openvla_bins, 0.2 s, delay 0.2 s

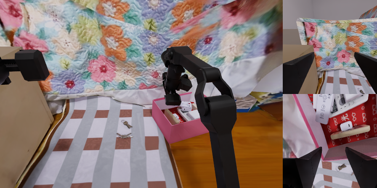R 127 21 732, -3 69 73, -1 73 -69, 51. L -303 -94 368, -12 -57 81, 99 -6 11, 86. Camera 569, 0 -84 -55

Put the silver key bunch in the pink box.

127 127 128 127 129 128 154 128 128 128 128 128 128 255
